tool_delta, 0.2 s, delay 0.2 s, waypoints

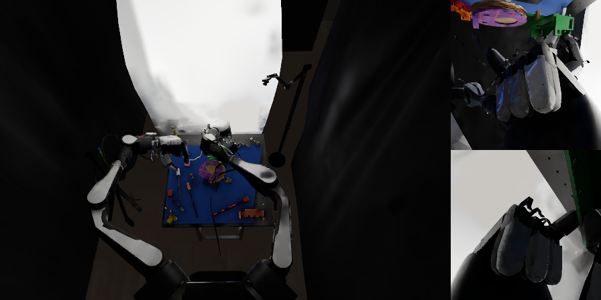R -29 1105 729, -39 91 15, -35 1 -94, 4, tips 47 88 63, 48 58 68, 27 75 4, 40 74 -11, 54 71 -26. L -193 1051 578, 62 29 -73, 77 0 64, 40, tips 28 -108 73, 29 -45 76, 13 -73 13, 26 -76 -3, 41 -77 -15. Camera 1206, 0 85 53, 100 0 0

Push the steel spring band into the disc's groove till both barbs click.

R503505502499500500496t500500500 L500500499500500500504t500501500i500499500m500500500
